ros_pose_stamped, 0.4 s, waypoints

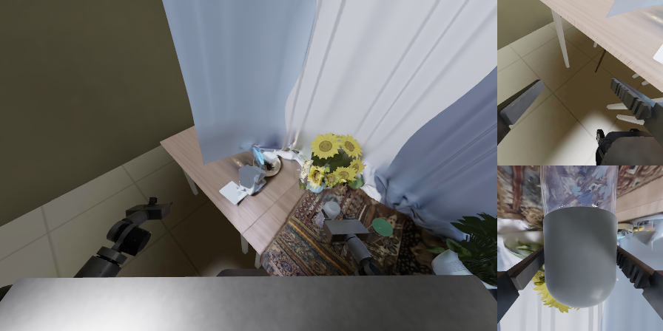R 436 -388 139, 92 3 -39, -3 100 0, 69. L 493 424 113, 72 0 -70, 2 -100 2, 78. Base. Camera 81 1 870, 66 -1 -75, -1 -100 0
right_pose: {position: {x: 0.4362, y: -0.3878, z: 0.1390}, orientation: {x: -0.014, y: 0.833, z: 0.009, w: 0.553}}
right_gripper: {position: 0.0685}
left_pose: {position: {x: 0.4930, y: 0.4244, z: 0.1134}, orientation: {x: 0.921, y: 0.014, z: 0.389, w: 0.006}}
left_gripper: {position: 0.0776}
base: {forward: 0.0000, left: 0.0000, turn_left: 0.000}

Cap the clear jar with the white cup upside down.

right_pose: {position: {x: 0.4359, y: -0.3885, z: 0.1387}, orientation: {x: -0.015, y: 0.833, z: 0.007, w: 0.553}}
right_gripper: {position: 0.0323}
left_pose: {position: {x: 0.4929, y: 0.4246, z: 0.1134}, orientation: {x: 0.921, y: 0.015, z: 0.389, w: 0.006}}
left_gripper: {position: 0.0775}
